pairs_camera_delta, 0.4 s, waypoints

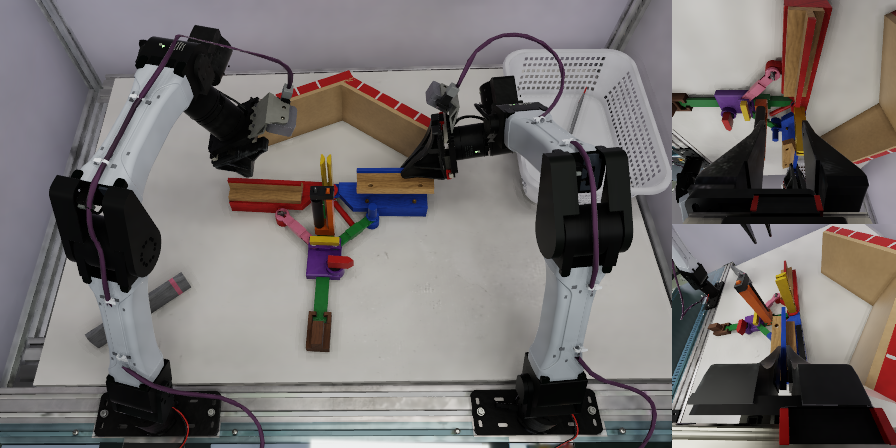R 125 -100 990, -97 12 22, 8 -69 72, 8. L -145 -107 938, 53 42 74, 4 -88 47, 38. Camera 929, -3 -50 -87

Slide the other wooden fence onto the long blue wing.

R: position x=-4 y=+13 z=+16 rotation rx=-0.4 ry=-2.2 rz=+0.0 grip=-8 | L: position x=+0 y=+0 z=+0 rotation rx=-0.1 ry=+0.0 rz=-0.1 grip=-1
